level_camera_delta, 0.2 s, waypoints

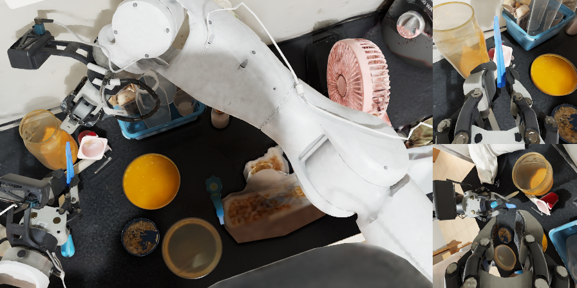R -229 682 277, -62 72 -30, 16 50 85, 23. L -259 793 213, 19 33 92, 98 1 -21, 11. Camera 896, 0 94 33, 100 0 0

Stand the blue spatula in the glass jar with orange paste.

R499500499500500500499 L497481506511499499495
